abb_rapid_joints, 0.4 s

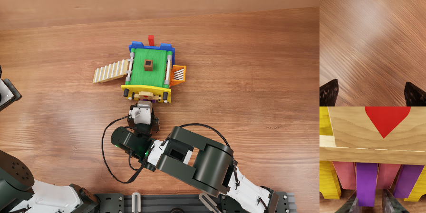R joints 65 134 59 38 68 31, 330 78 22, 97 -12 -22, -11 -99 5, 22. L joints 39 101 82 -57 1 0, 293 485 152, 20 16 -97, 64 -77 0, 72. Camera 50 10 786, 33 3 -94, -1 -100 -4
T_ROB_R: MoveAbsJ [64.7,134.4,58.9,37.9,67.5,30.7], vmax, fine, tool0;
T_ROB_R: g_MoveTo 22.4;
T_ROB_L: MoveAbsJ [38.9,101.4,82.1,-57.3,0.6,-0.3], vmax, fine, tool0;
T_ROB_L: g_MoveTo 72.0;

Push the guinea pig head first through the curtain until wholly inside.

T_ROB_R: MoveAbsJ [71.2,124.5,63.0,2.1,66.9,57.0], vmax, fine, tool0;
T_ROB_R: g_MoveTo 21.5;
T_ROB_L: g_MoveTo 71.8;
